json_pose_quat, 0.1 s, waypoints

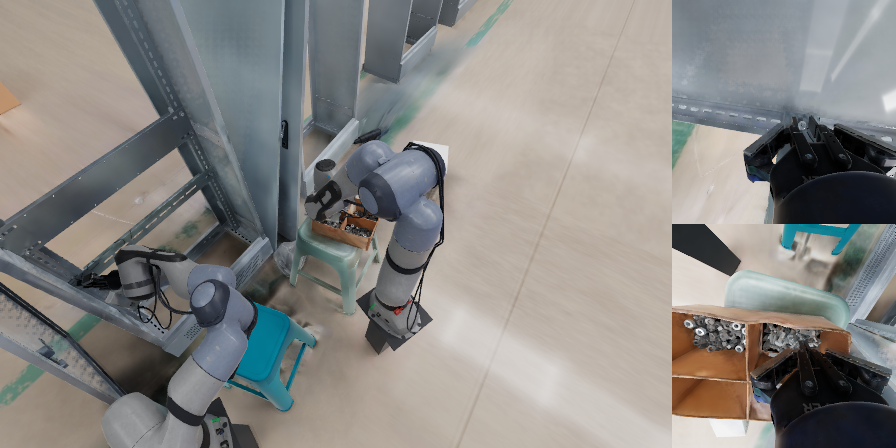R 419 -382 67, 2 1 -100, 74 67 3, 4. L 661 512 122, 50 86 -11, -5 16 99, 27. Camera -227 20 1208, 44 -31 -84, -58 -82 0
{"right": {"position": [0.419, -0.382, 0.067], "rotation": [0.007, 0.408, 0.913, 0.011], "gripper": 0.004}, "left": {"position": [0.661, 0.512, 0.122], "rotation": [0.213, 0.152, 0.730, 0.631], "gripper": 0.027}}

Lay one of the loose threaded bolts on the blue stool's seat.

{"right": {"position": [0.418, -0.383, 0.069], "rotation": [0.006, 0.411, 0.911, 0.014], "gripper": 0.000}, "left": {"position": [0.661, 0.513, 0.123], "rotation": [0.212, 0.151, 0.731, 0.631], "gripper": 0.026}}
